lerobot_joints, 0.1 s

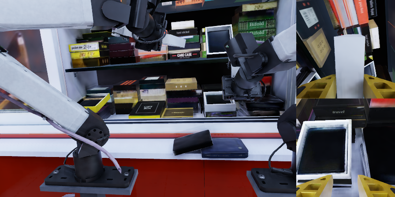R joints 28 51 20 0 25 16, 284 -156 104, 88 -1 -48, -2 -100 -2, 28. L joints -60 46 46 -15 -52 -88, 241 79 300, 98 -11 -16, 12 -27 96, 27. Camera -409 8 257, 96 17 -21, 15 -99 -8
{"right_j1.pos": 28.4, "right_j2.pos": 51.3, "right_j3.pos": 19.5, "right_j4.pos": -0.4, "right_j5.pos": 25.4, "right_j6.pos": 15.8, "right_grip.pos": 30, "left_j1.pos": -59.6, "left_j2.pos": 45.6, "left_j3.pos": 45.7, "left_j4.pos": -15.1, "left_j5.pos": -52.3, "left_j6.pos": -87.6, "left_grip.pos": 29}

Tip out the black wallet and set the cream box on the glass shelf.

{"right_j1.pos": 28.0, "right_j2.pos": 50.7, "right_j3.pos": 18.1, "right_j4.pos": -0.1, "right_j5.pos": 26.4, "right_j6.pos": 16.5, "right_grip.pos": 30, "left_j1.pos": -55.4, "left_j2.pos": 47.4, "left_j3.pos": 39.0, "left_j4.pos": 4.2, "left_j5.pos": -58.8, "left_j6.pos": -90.1, "left_grip.pos": 27}
